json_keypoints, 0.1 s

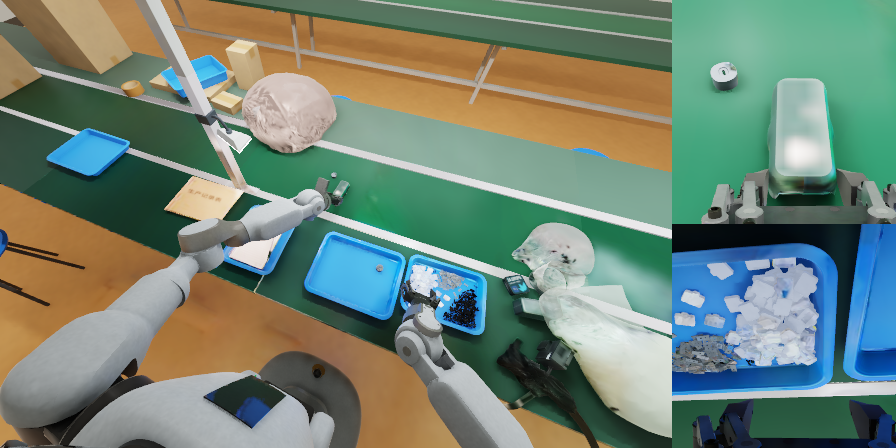R 495 -236 132, 71 0 -71, 1 100 0, 69. L 793 198 18, 72 -1 -70, -2 -100 -1, 50. Camera 171 -101 922, 46 23 -86, 42 -91 -2
{"right": {"points": [410.7, -235.6, 216.7, 494.9, -280.7, 131.5, 495.9, -191.6, 131.9]}, "left": {"points": [706.7, 200.1, 101.5, 791.7, 163.5, 17.5, 793.4, 233.4, 17.9]}}

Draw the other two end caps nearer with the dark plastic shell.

{"right": {"points": [410.4, -235.5, 216.6, 494.7, -280.9, 131.4, 495.6, -190.9, 131.8]}, "left": {"points": [674.9, 194.4, 106.2, 758.6, 168.3, 21.3, 760.5, 213.0, 21.2]}}
